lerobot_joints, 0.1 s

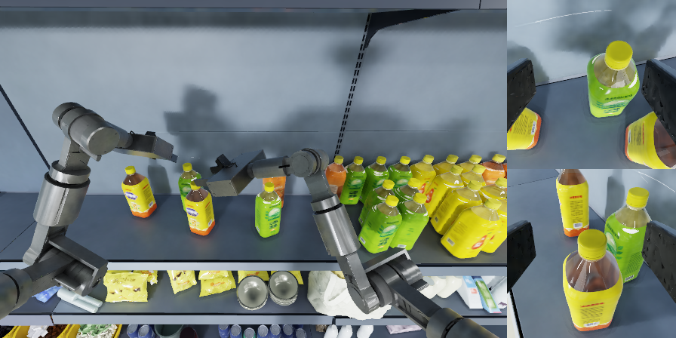R joints 155 -105 -106 -70 41 76 -22, 602 129 266, 46 78 -42, 86 -51 0, 66. L joints -141 -90 120 -109 -12 108 -24, 687 281 284, 70 -17 -69, -25 -97 -1, 67. Torso joints 407. Base. Head 0 34. Camera 57 0 653, 83 -2 -55, -2 -100 0
{"right_j1.pos": 154.8, "right_j2.pos": -104.8, "right_j3.pos": -105.9, "right_j4.pos": -70.3, "right_j5.pos": 40.6, "right_j6.pos": 75.6, "right_j7.pos": -22.4, "right_grip.pos": 71, "left_j1.pos": -141.0, "left_j2.pos": -89.5, "left_j3.pos": 119.9, "left_j4.pos": -109.2, "left_j5.pos": -12.3, "left_j6.pos": 108.2, "left_j7.pos": -24.0, "left_grip.pos": 72, "t1.pos": 406.7, "forward.pos": 0.0, "left.pos": 0.0, "turn_left.pos": 0.0, "pan.pos": 0.0, "tilt.pos": 33.9}

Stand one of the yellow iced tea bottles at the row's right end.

{"right_j1.pos": 154.3, "right_j2.pos": -105.8, "right_j3.pos": -106.9, "right_j4.pos": -65.3, "right_j5.pos": 40.5, "right_j6.pos": 70.8, "right_j7.pos": -24.7, "right_grip.pos": 70, "left_j1.pos": -140.5, "left_j2.pos": -89.7, "left_j3.pos": 119.7, "left_j4.pos": -108.4, "left_j5.pos": -15.3, "left_j6.pos": 106.4, "left_j7.pos": -21.3, "left_grip.pos": 71, "t1.pos": 406.7, "forward.pos": -0.1, "left.pos": 0.0, "turn_left.pos": 0.0, "pan.pos": 0.0, "tilt.pos": 33.8}
